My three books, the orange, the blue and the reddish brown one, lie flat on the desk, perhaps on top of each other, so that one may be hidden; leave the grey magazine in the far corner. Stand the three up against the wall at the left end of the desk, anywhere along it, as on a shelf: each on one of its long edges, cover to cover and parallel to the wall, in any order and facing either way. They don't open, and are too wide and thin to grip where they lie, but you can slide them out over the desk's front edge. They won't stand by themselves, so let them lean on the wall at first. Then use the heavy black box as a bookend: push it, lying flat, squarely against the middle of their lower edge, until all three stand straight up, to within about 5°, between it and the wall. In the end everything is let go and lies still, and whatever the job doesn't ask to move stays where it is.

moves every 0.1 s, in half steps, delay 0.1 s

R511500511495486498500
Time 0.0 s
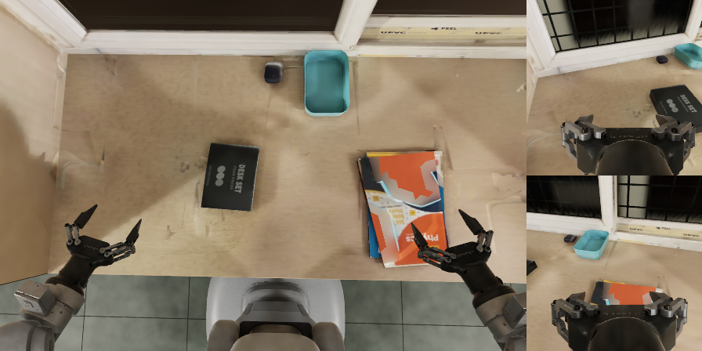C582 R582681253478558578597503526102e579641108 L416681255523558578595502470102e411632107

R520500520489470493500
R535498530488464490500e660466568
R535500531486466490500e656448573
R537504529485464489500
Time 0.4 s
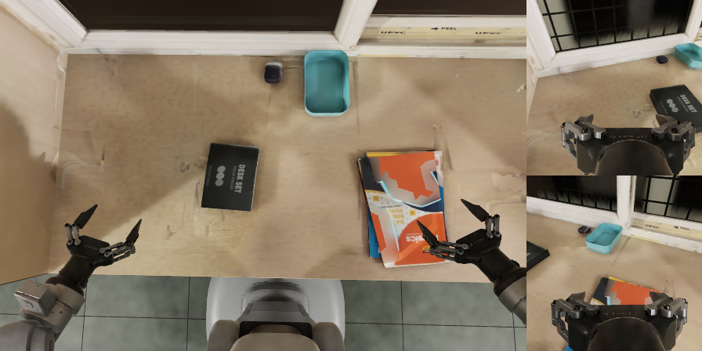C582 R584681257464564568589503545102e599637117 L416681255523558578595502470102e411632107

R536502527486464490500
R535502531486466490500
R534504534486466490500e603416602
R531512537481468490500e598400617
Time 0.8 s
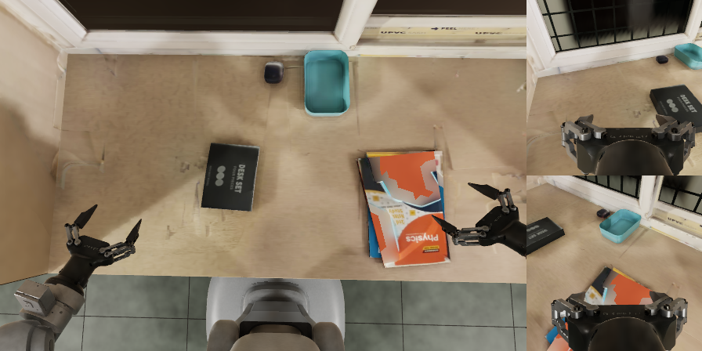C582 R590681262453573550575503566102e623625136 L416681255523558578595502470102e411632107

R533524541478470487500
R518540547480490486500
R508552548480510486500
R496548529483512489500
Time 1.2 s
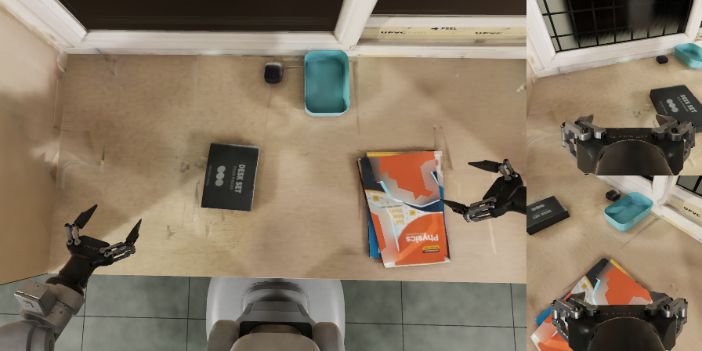C582 R593686271453582534567508574102e638606159 L416681255523558578595502470102e411632107

R494544524489520487500
R484550525491530488500
R471552515492532490500
R476554509492532490500e493436584
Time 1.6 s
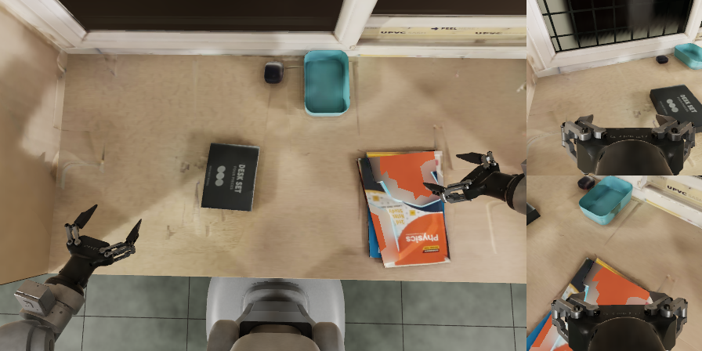C582 R591695279466587536581507559102e641589176 L416681255523558578595502470102e411632107

R468554506493534492500e489460583
R468548510495534491500
R467544508495530493500
R472538506496524495500
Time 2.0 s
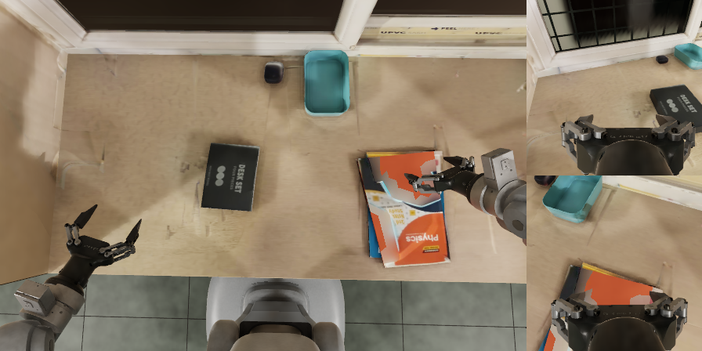C582 R587704282481590540594504535102e639580192 L416681255523558578595502470102e411632107

R477530507496520495500
R484516504499510496500
R487512505499508498500
R491514505499512498500
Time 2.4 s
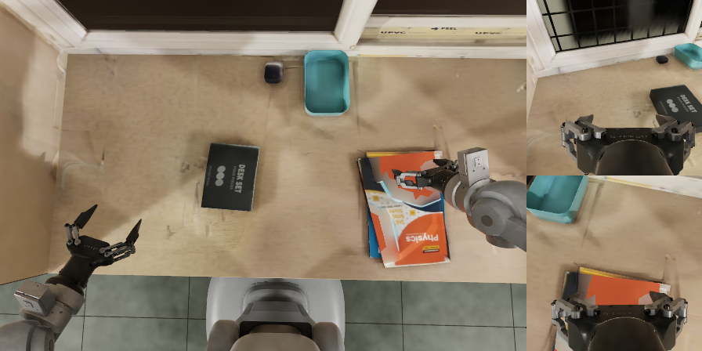C582 R584710284489591540598502522102e636580204 L416681255523558578595502470102e411632107

R489514506499510498500
R489512506499508498500
R491510505499508498500
R494508507499506498500
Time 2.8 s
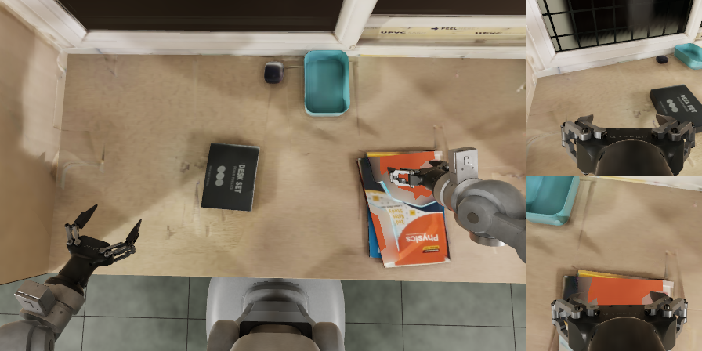C582 R582712284493591540599501515102e634580209 L416681255523558578595502470102e411632107

R494510507499506498500
R496508506499508498500
R497504503
hold
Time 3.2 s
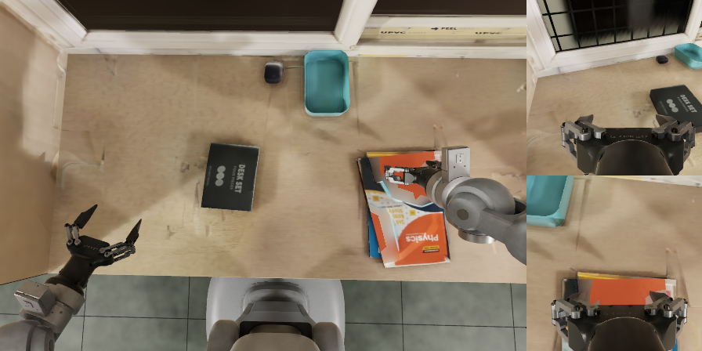C582 R581714285496592540600500510102e633581213 L416681255523558578595502470102e411632107

hold
hold
R497510531
R494520558
R496522568
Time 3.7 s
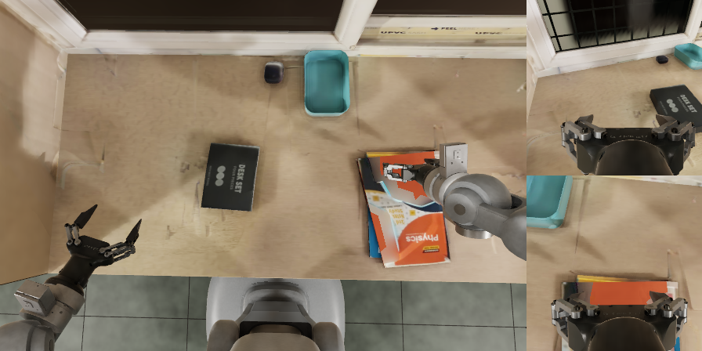C582 R580715289496592540600500509102e631581216 L416681255523558578595502470102e411632107

R500514540
R501522525
R499530520
R499532520
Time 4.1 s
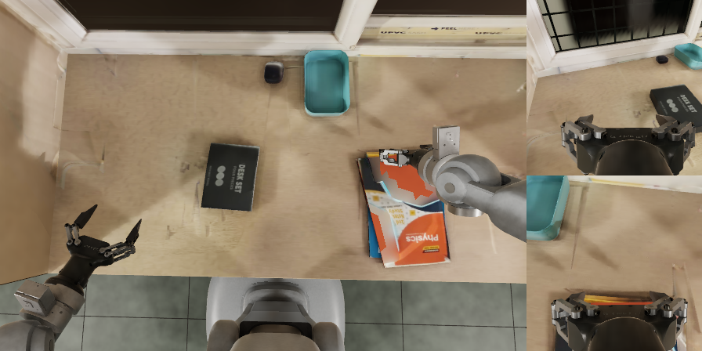C582 R580719297496592540600500510102e627583224 L416681255523558578595502470102e411632107

R500526517
R498516511
R500514506
R499514503
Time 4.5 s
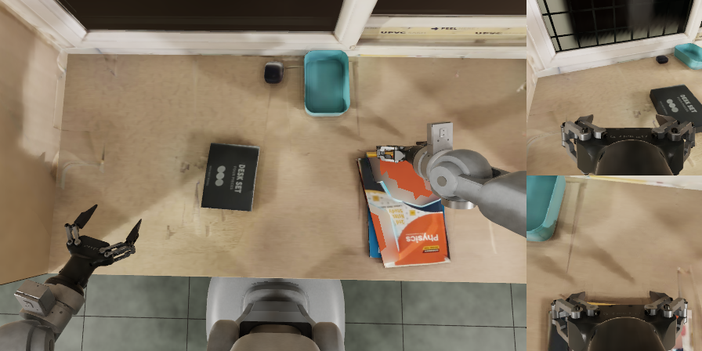C582 R580724300497592540600500510102e624586228 L416681255523558578595502470102e411632107

R499516498
R499514498
R500512500
R500512500
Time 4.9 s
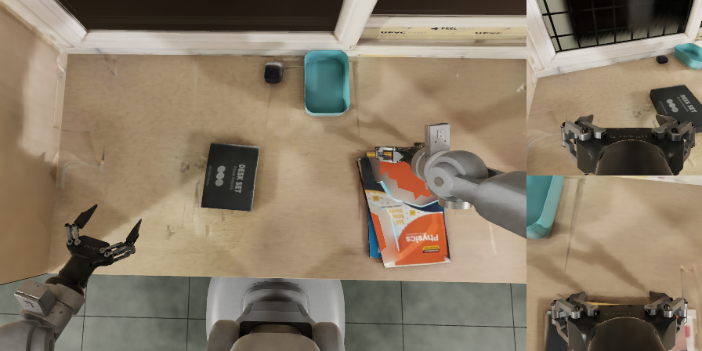C582 R580727300497592540600500509102e623587229 L416681255523558578595502470102e411632107

R498512501
R499508498
R500508494e495496508
R501508491e494496507
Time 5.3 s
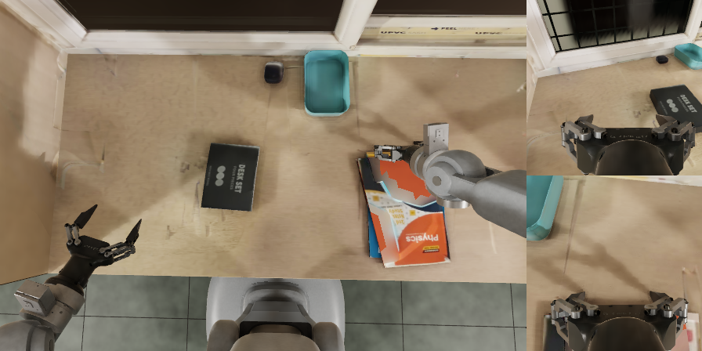C582 R579727301496591541600500509103e623588230 L416681255523558578595502470102e411632107

R503508490
R503508490
R503508490
R502508489
R502508489
R502508489
R502508489
R503506490
R503506490
R502506489
R504500488
R503492486
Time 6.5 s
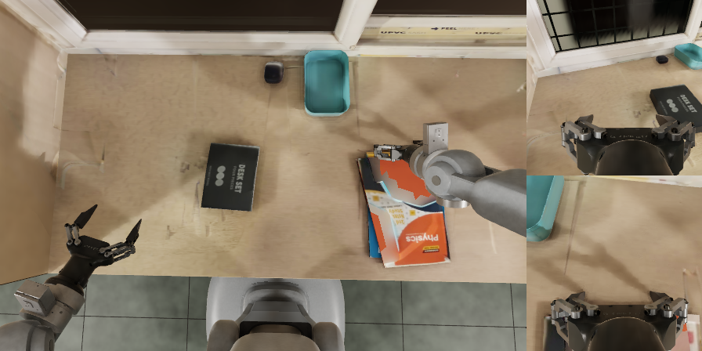C582 R579727301496591541600500510103e622587230 L416681255523558578595502470102e411632107

R503486486
R501480491
R501486485
R502494476
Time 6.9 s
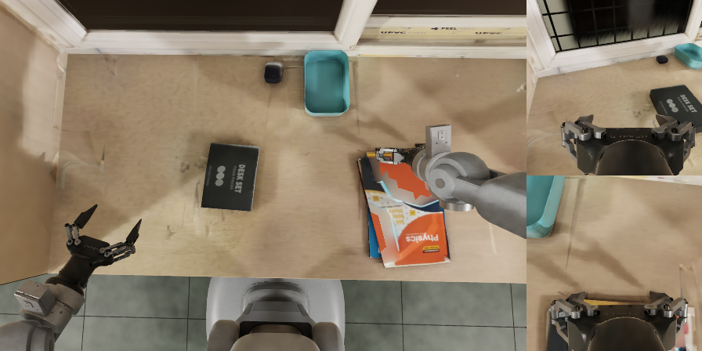C582 R580725298496592540600500509103e624586229 L416681255523558578595502470102e411632107

R504500471
R503498473
R502498478
R501500480
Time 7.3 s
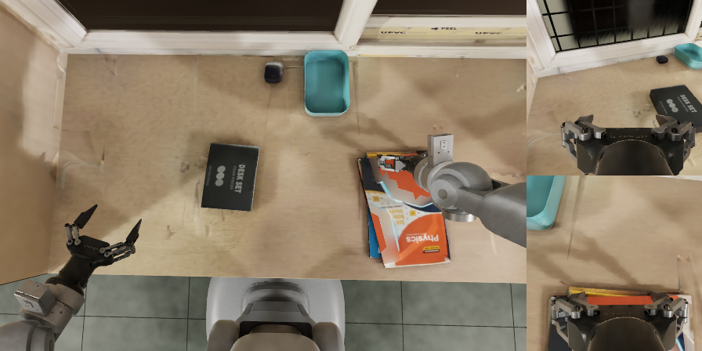C582 R580725294496591540600500509103e626585226 L416681255523558578595502470102e411632107

R502502482
R504502481
R504502481
R504502481
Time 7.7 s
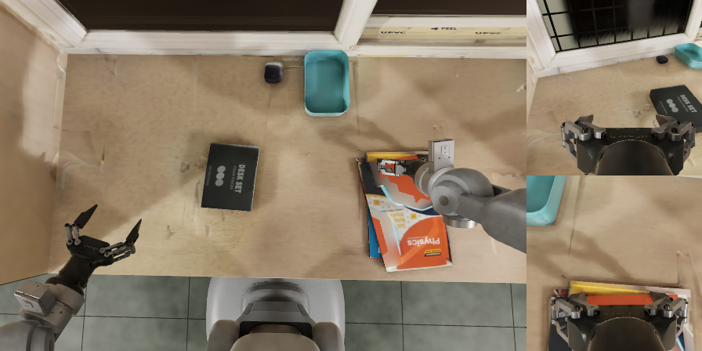C582 R580725291496591541600500510103e627585224 L416681255523558578595502470102e411632107

R502502482
R501502487
R501502491
R502500495
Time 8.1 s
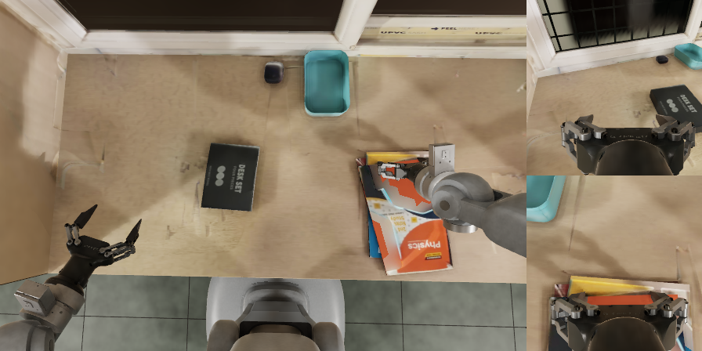C582 R580725289496591541600500510103e627585223 L416681255523558578595502470102e411632107

R502500495
R501500497
R501500497
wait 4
R501502480
R503502463
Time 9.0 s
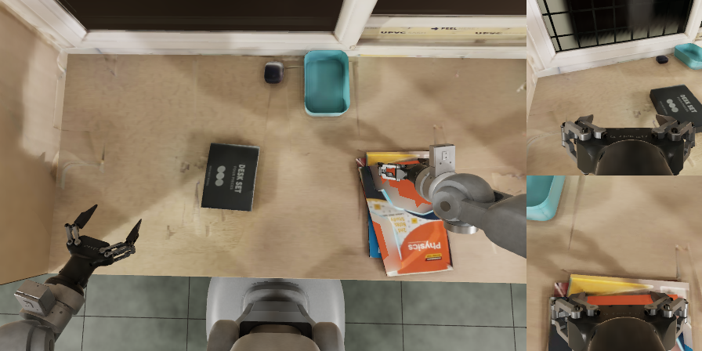C582 R581725288496591540600500510103e628585222 L416681255523558578595502470102e411632107

R504502449
R502500450
R502500450
R501500452
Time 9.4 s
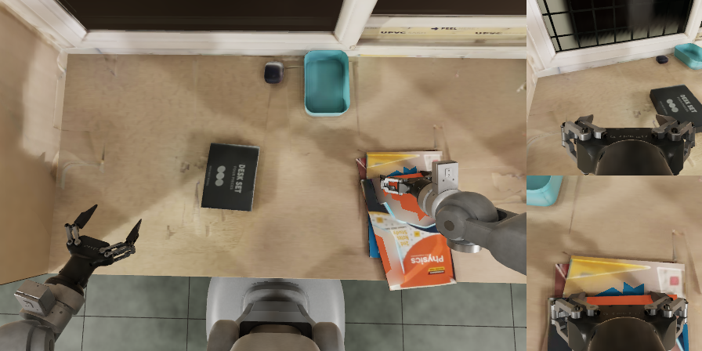C582 R582725279497591540600499510103e631585217 L416681255523558578595502470102e411632107

R501500452
R501500452
R499470470
R498440490
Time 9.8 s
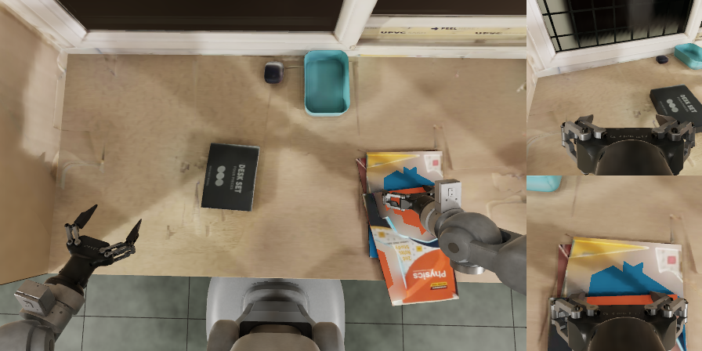C582 R583725270497592539600499510103e634585209 L416681255523558578595502470102e411632107

R498442505509512514482e531502407
R501460502516522524482e533524385
R508474488515528529470
R507472491517528528480
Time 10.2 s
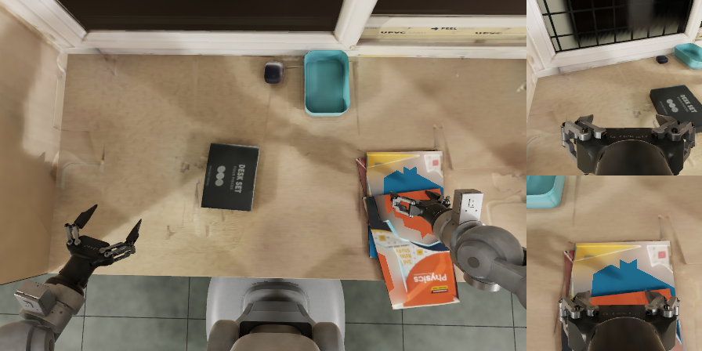C582 R584716267490588546599512498082e640588187 L416681255523558578595502470102e411632107

R507476480515528529476
R508478471515528529485
R510484460515528529484
R510486453515528529490
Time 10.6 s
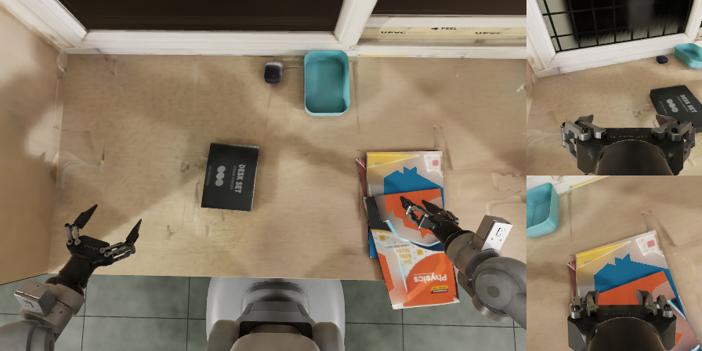C582 R585713261484582555594530484059e640596162 L416681255523558578595502470102e411632107

R513488444513528529490
R515490439513528529494
R520494435514528527494
R521498432512526525500
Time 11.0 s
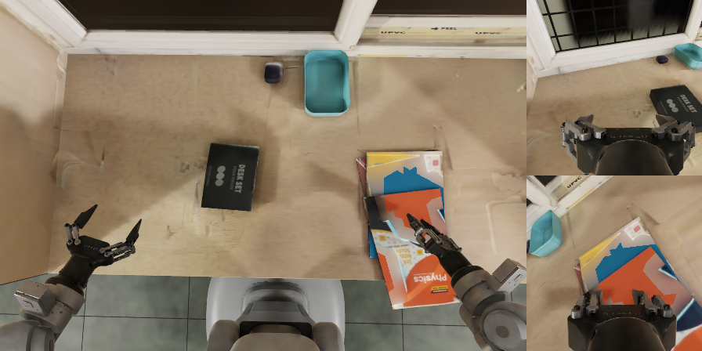C582 R585710249478572566581551471048e630602134 L416681255523558578595502470102e411632107

R519502454506518515500e454498434
R518502452505518513500e451498439
R514494446512520519500
R517504449508518514500
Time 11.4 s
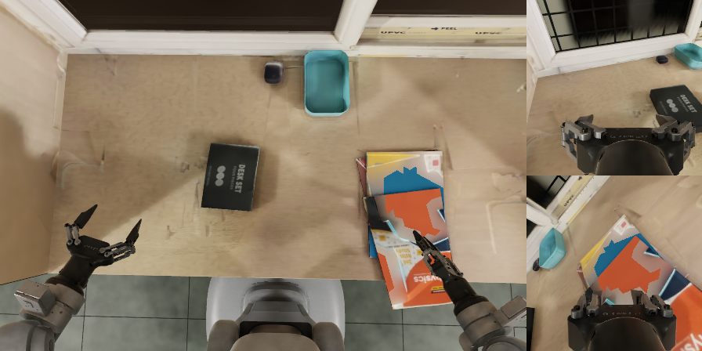C582 R587709238477564574568564465045e620601119 L416681255523558578595502470102e411632107

R520508445506518515500
R516500440510520522500
R519508442506518515500
R521508443506518515500e448498460
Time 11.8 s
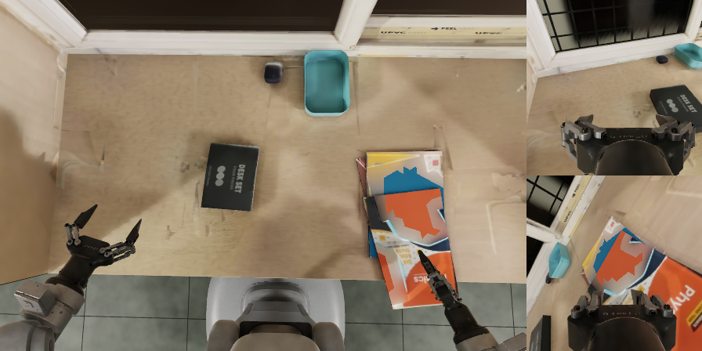C582 R588710227479556580554575461045e610599109 L416681255523558578595502470102e411632107

R518500440510520520500e441500456
R519508442506518515500
R519506442506518515500
R518502435508520521500
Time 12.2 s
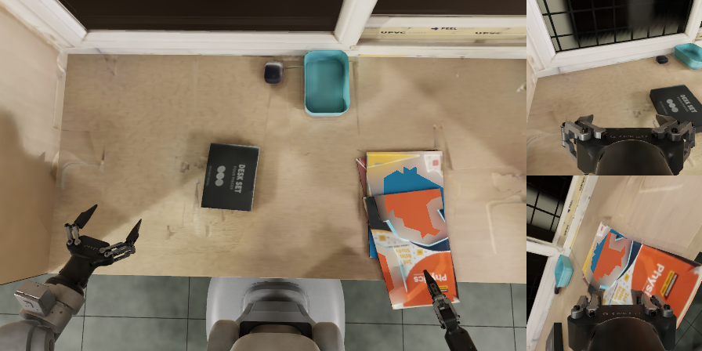C582 R590710216482549585539583461045e601599102 L416681255523558578595502470102e411632107

R516510440504518516500
R516508440506518515500e455506477
R515502443508518516500e452510475
R519508442506518515500
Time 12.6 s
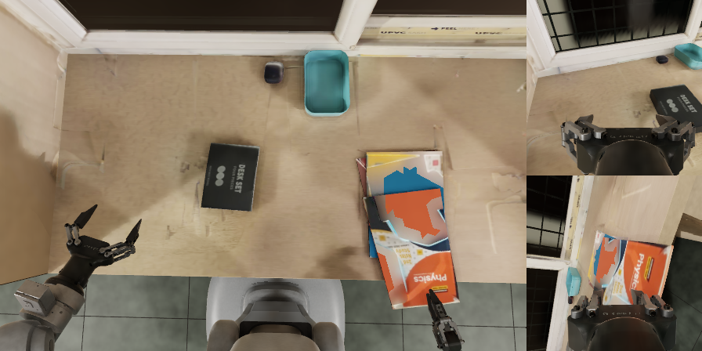C582 R591710204486542590522590461045e593598098 L416681255523558578595502470102e411632107

R514504469505510507500
R512504474502508506500
R510500477505508507500
R511504472503508507500
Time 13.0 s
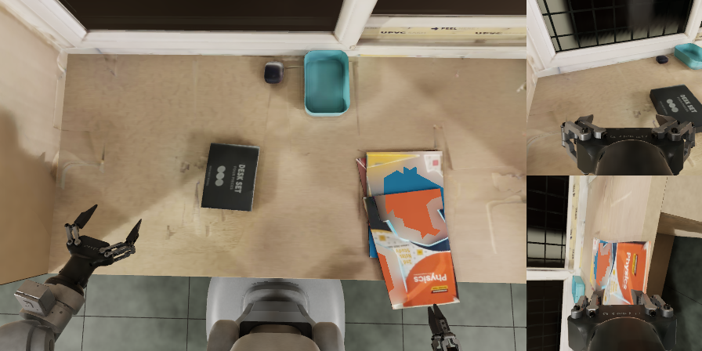C582 R593710197490538592512592463045e588599096 L416681255523558578595502470102e411632107

R510504477502506506500
R511502483503506503500e483506494
R510502486503506503500e480508493
R510500488
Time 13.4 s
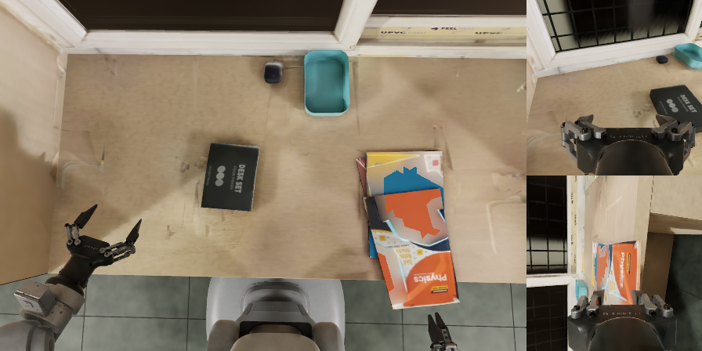C582 R593711193492536593505593464045e586600095 L416681255523558578595502470102e411632107

R510500488503504501500
R508500488
R508500488501504502500
R509500495
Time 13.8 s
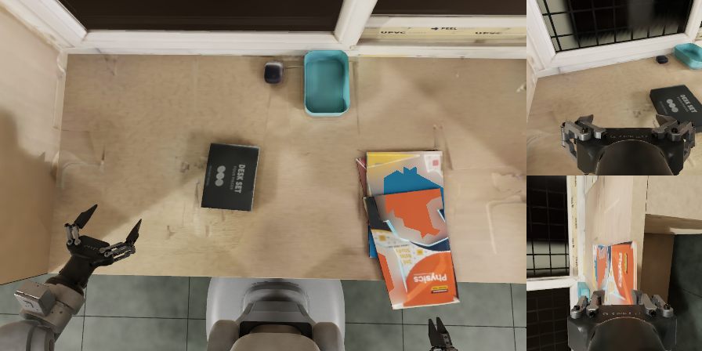C582 R594711191493535594503594465045e584601094 L416681255523558578595502470102e411632107

R507500497
R506500498
R506498500
R506498500
R506500500
R506500500
R506500500
R504498500
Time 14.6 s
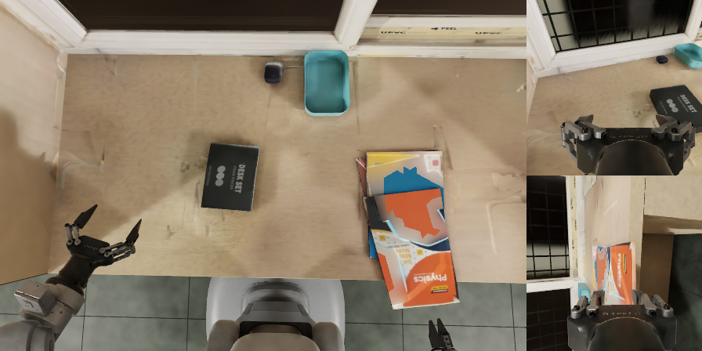C582 R594711190494535594502594465045e584602094 L416681255523558578595502470102e411632107

hold
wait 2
R501520502515500501500
R501540504530500501500
R500560504534500504500
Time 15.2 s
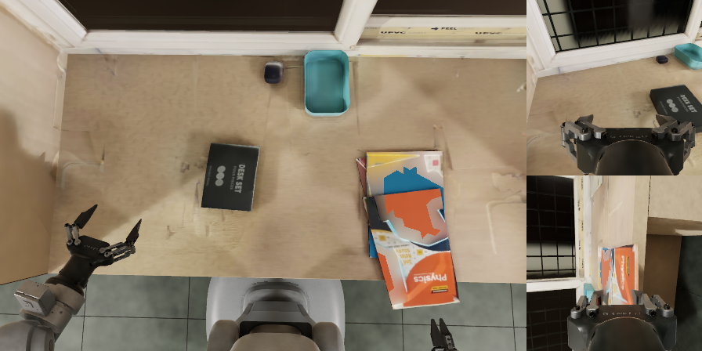C582 R595711191494526596502596474045e584607095 L416681255523558578595502470102e411632107

R502562506532500505500
R501550525524500502491
R498534539515500501490
R497516531511500500493
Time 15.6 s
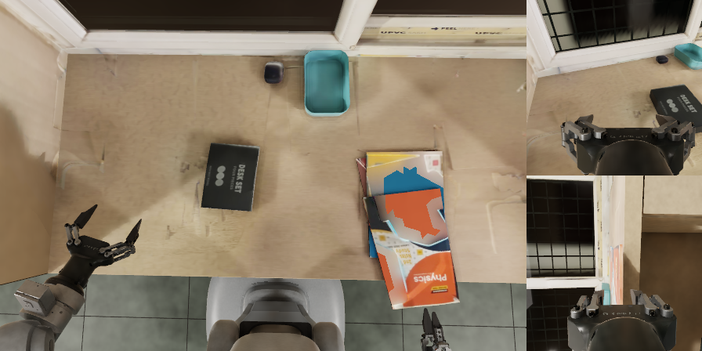C582 R595721194493506600501600494041e582630102 L416681255523558578595502470102e411632107

R495508526505500502491e487528511
R492506524503498501492
R497500527504500500494
R498498524
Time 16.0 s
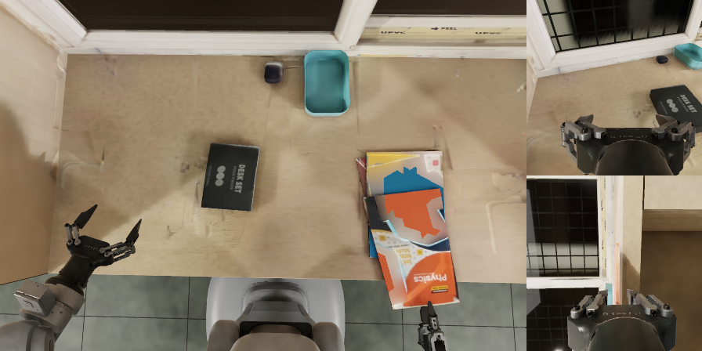C582 R595722199493501600500600499030e580636105 L416681255523558578595502470102e411632107

R497500516
R497500514500500500491
R497498516501500502491
R497498516503500501493
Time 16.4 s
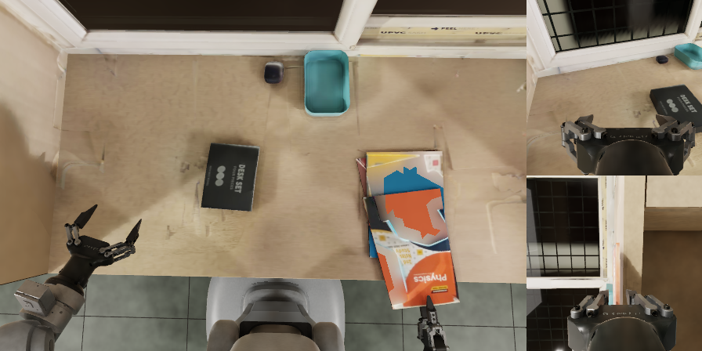C582 R595722202493501600500600499025e580638106 L416681255523558578595502470102e411632107

R497498516
R497500516
R497500510
R498498507500500500479
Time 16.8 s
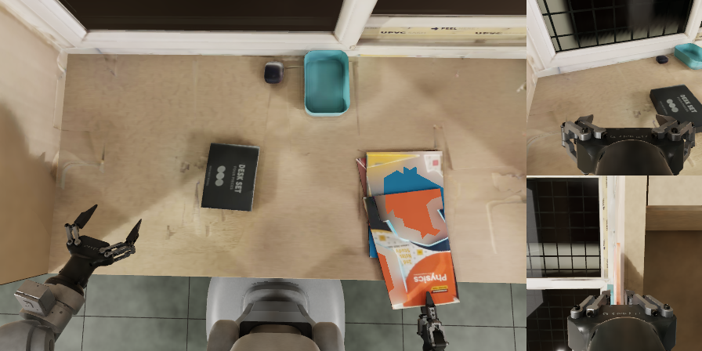C582 R594722204493500600500600500021e580638106 L416681255523558578595502470102e411632107

R499500503500500500479
R499500503500500500488
hold
hold
